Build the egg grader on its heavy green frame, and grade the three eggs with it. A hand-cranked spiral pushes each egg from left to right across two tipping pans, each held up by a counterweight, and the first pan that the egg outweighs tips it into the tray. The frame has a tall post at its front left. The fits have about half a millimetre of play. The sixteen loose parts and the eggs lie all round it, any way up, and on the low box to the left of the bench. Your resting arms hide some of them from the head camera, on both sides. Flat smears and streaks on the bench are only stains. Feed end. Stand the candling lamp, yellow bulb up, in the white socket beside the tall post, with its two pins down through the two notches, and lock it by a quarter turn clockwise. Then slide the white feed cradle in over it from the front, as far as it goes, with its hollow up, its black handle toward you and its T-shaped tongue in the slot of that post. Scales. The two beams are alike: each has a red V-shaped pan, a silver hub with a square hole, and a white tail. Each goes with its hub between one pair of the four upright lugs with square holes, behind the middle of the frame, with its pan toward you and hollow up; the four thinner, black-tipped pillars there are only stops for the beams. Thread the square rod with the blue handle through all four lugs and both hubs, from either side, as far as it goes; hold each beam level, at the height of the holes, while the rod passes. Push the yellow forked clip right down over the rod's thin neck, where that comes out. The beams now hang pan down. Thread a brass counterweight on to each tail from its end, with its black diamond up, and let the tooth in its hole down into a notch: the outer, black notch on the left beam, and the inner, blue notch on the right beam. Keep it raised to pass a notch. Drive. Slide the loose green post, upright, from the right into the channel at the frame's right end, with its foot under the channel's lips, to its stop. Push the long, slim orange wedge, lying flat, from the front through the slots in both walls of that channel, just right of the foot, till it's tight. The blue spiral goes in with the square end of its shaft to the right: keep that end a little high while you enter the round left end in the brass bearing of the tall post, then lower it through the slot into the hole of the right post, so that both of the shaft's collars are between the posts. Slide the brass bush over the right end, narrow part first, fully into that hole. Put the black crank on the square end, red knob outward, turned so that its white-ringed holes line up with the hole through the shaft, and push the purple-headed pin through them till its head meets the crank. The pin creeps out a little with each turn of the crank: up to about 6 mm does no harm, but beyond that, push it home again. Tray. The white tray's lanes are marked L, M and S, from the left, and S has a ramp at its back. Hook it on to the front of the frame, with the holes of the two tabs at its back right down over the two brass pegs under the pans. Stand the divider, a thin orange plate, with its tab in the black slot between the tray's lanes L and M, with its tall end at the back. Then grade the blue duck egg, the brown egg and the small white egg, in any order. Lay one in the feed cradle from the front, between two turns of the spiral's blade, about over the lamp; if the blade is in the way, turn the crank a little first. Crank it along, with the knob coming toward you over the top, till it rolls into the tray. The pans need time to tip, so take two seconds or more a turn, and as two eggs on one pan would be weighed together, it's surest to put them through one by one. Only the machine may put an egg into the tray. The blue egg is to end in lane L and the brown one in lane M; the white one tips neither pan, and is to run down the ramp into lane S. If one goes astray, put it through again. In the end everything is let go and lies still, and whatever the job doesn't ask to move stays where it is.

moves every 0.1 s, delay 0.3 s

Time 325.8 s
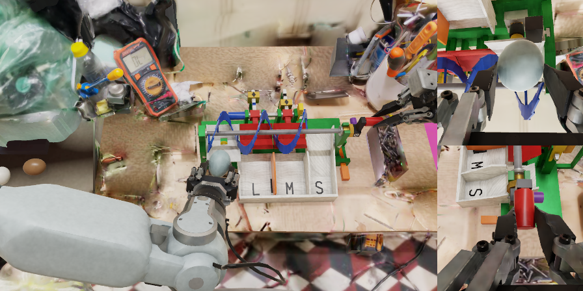C564 R575671345436577500499499600018e633572266 L497681328512565575401500516044e406594282

R500502499 L499500502
R500502499 L499500502
R500501498
R500501498
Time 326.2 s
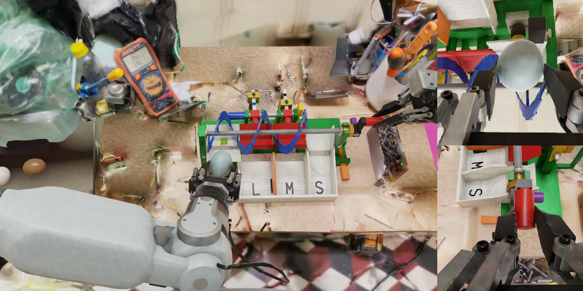C564 R575671345436577500499499600018e633572266 L497681328512565575401501515044e407596282

R500501498
hold
hold
hold
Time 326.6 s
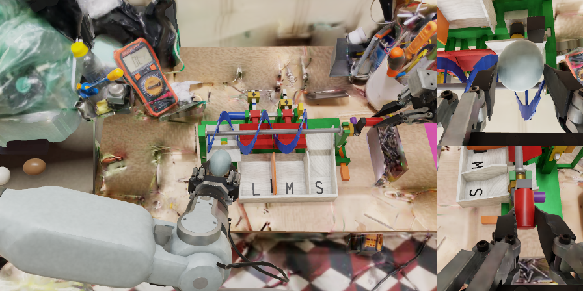C564 R575671345436577500499500600018e633572266 L497681328512565575401500515044e407596282

hold
L500501503
L501503506499499500490
L501503506
L502502506498499500490
L502503506
L502501506498499500490
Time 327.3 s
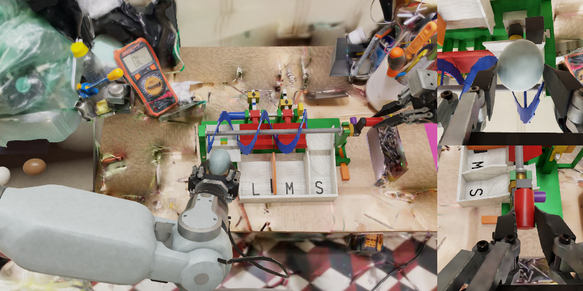C564 R575671345436577500499500600018e633572266 L497682330511566574401500514044e407596282

L502502505
L503502507498499500490
L502502506
L502501507499499500490
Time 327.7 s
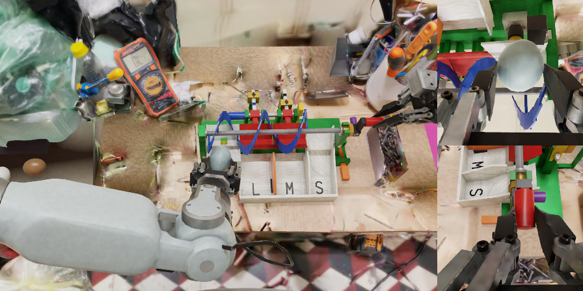C564 R575671345436577500499500600018e633572266 L497683332510568573401500513044e408596283

L502503506498499500490
L502502506
L501501507499500500490
L502501508499499500490
